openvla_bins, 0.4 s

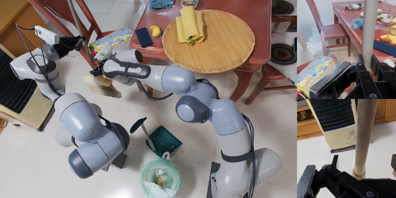R -324 -186 1099, -82 7 58, 35 -73 59, 88. L -337 -309 925, 56 -59 58, 83 42 -38, 18. Camera 1498, -15 -49 -86

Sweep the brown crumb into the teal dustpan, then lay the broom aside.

128 128 128 128 128 128 255 128 128 128 128 128 128 1
